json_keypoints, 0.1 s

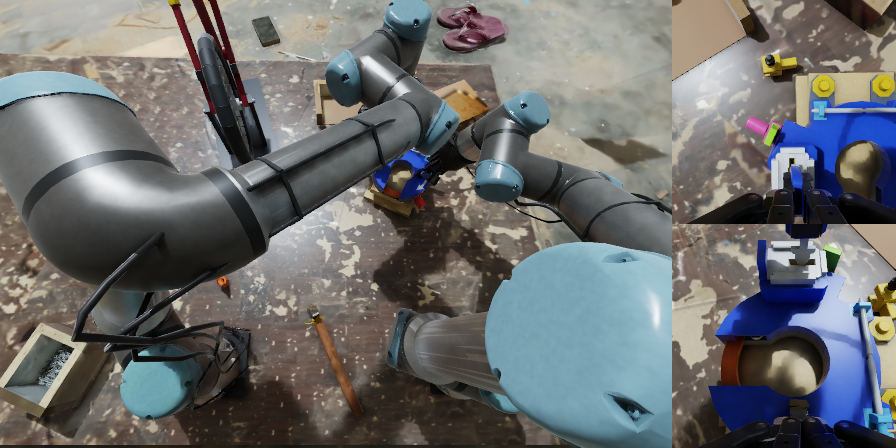R 484 -246 114, 16 31 -94, 89 -46 0, 0. L 554 -122 176, 1 -2 -100, -46 -89 1, 8. Camera 82 12 780, 36 -3 -93, -1 -100 2
{"right": {"points": [465.2, -282.8, 226.5, 475.0, -241.1, 114.0, 493.0, -250.4, 114.0]}, "left": {"points": [552.1, -119.7, 296.1, 547.2, -134.8, 176.3, 560.2, -109.5, 176.0]}}

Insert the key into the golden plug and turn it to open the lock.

{"right": {"points": [464.9, -282.7, 226.1, 474.5, -241.1, 113.5, 492.7, -250.4, 113.5]}, "left": {"points": [551.9, -119.5, 292.1, 549.1, -131.1, 172.3, 558.3, -113.3, 172.0]}}
